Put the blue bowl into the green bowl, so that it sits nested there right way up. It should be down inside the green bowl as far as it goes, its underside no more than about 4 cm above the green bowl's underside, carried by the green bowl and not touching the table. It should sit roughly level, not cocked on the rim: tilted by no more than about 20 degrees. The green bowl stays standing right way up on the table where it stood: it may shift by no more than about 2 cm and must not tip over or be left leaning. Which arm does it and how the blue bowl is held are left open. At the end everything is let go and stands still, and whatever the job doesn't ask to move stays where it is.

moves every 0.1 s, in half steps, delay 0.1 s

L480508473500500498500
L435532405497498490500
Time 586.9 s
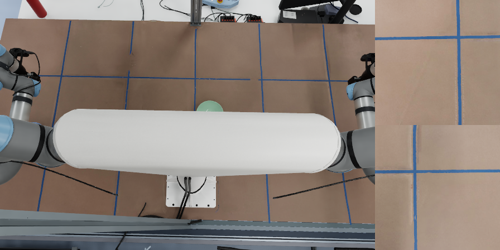C571 R719863421509600500600491496088 L293856426497600500600503493087

L382560308495496480500
L390556320495496482500
L373578243496494474500
L409562298496496478500
L411576242500494472500
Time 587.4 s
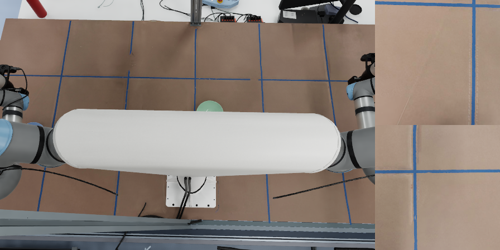C571 R719863421509600500600491496088 L279864403505600498600495494087

L439558302500494478500
L449566275502494476500
L467558302505494480500
L479544349503496484500
L489528401503498490500
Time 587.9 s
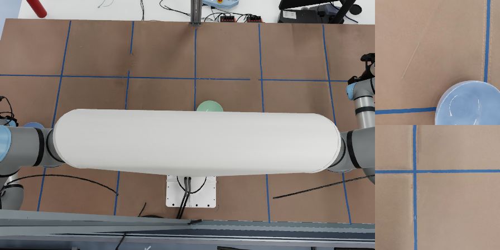C571 R719863421509600500600491496088 L269873371517598498598483497087

L496516444502498494500
L498508474
L499504488
L500502494
hold
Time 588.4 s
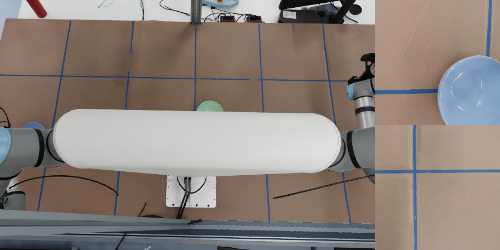C571 R719863421509600500600491496088 L269876361521598499598479498087

hold
hold
hold
hold
L501508510500500500460
L501518516500500500460
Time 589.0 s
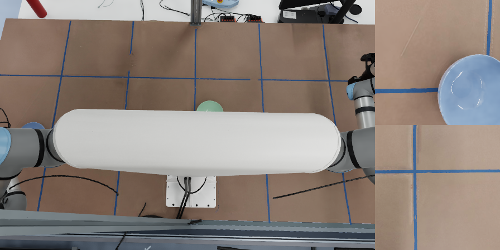C571 R719863421509600500600491496088 L268876361521598499598479498087

L502528524500500500460
L502534528
L502536530500500500466
L504536530500502500480
L504534528500502500492
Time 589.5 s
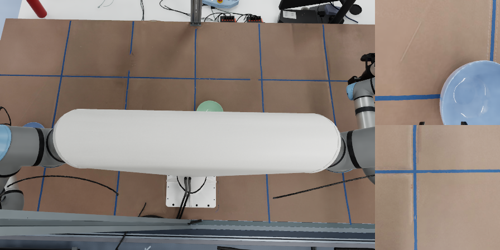C571 R719863421509600500600491496088 L269880364521598500598479498047

L504528522500500500492
L503526516
L505526510
L506526506
L506526504
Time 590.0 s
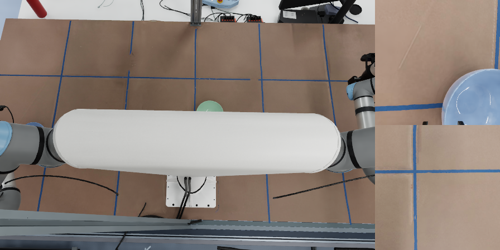C571 R719863421509600500600491496088 L269884367521598500598479498039

L506526502
L506524502
L506522502
L504520502
L504518502
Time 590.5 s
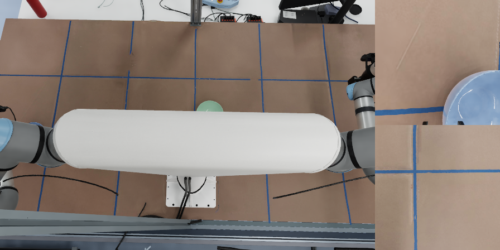C571 R719863421509600500600491496088 L270888367521598500598479498039

L504516502
L504514502
L504512502
L504510502
L502510502
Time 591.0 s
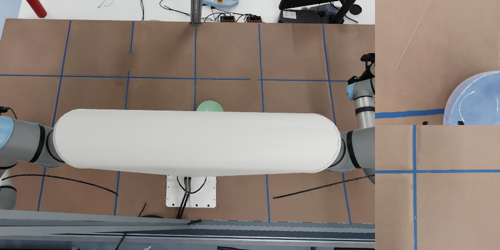C571 R719863421509600500600491496088 L270890367521598500598479498039

L502510502
L502508502
L502508502
L502508502
L502508502
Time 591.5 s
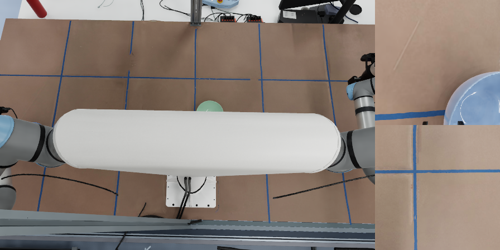C571 R719863421509600500600491496088 L270892367521598500598479498039

L502508502
L502508502
L504508502
L502508502
L502508502
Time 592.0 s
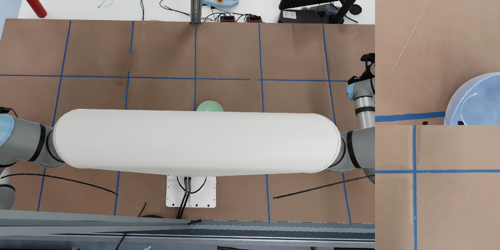C571 R719863421509600500600491496088 L271893367521598500598479498039

L502506500500502500460
L502504500500502500460
L500502500500502500460
hold
L500500502500500500474
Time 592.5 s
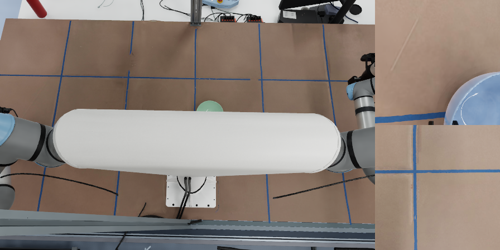C571 R719863421509600500600491496088 L271894367521598500598479498018

L500500502500500500488
L500500502500500500493
L500500502500500500493
L500500500500500500493
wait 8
L500478500
L502456500
L522422504
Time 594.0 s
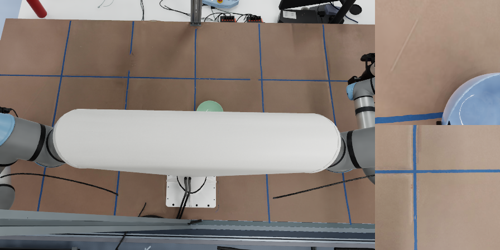C571 R719863421509600500600491496088 L271893367521598499598479497007

L543396507
L575380510
L601372513
L625374515
L603406512
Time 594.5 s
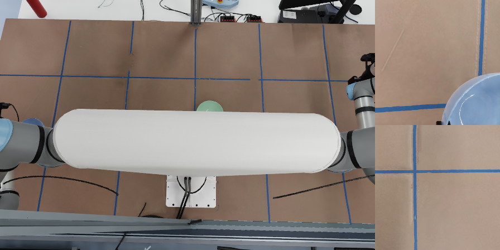C571 R719863421509600500600491496088 L278879368521598499598479497007

L613410514
L621412515
L638406516
L652400519
L619422513
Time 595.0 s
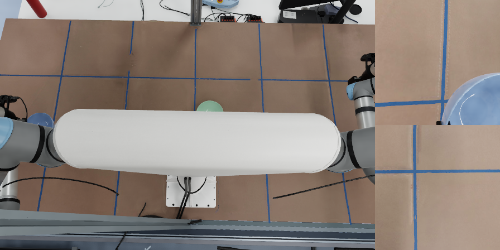C571 R719863421509600500600491496088 L296864370521598499598479497007

L623420515
L627416515
L640408518
L652400519
L619422513
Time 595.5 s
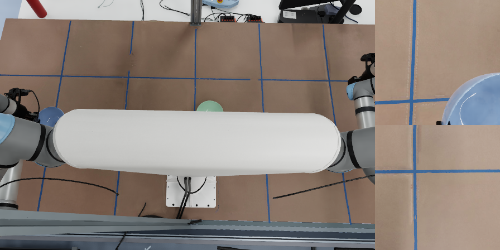C571 R719863421509600500600491496088 L316852373521598499598479497007

L623420513
L627418513
L640408516
L652400519
L619422515
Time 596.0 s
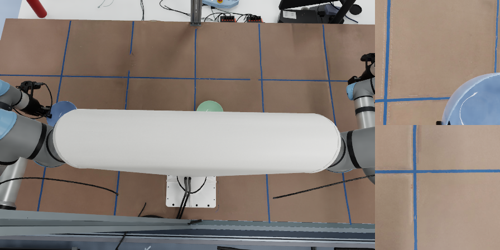C571 R719863421509600500600491496088 L336839375521598499598479498007

L621420515
L625416515
L640408516
L613426514
L581448508
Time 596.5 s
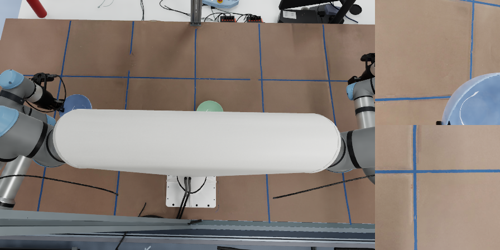C571 R719863421509600500600491496088 L355826378521598499598479498007

L546468505
L524484502
L512492501
L506496502
hold
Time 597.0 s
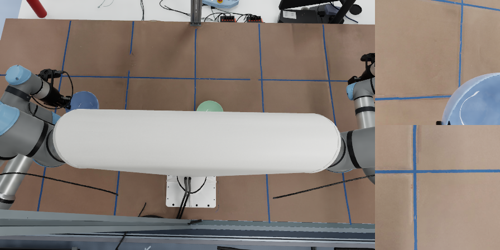C571 R719863421509600500600491496088 L363821379521598499598479498007

hold
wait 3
L500504506
L506516522498500504493
L518536547497502508493
L538560577497502510493
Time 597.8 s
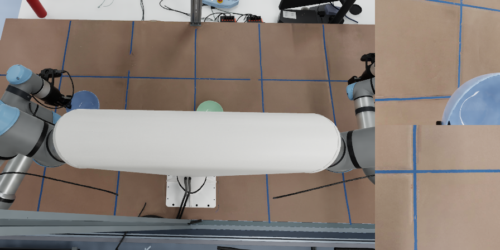C571 R719863421509600500600491496088 L363821380521598499598479497007

L566584607495504514493
L606608635495504516493
L654628651497506516493
L633604620499504512493
L677614621501504510493
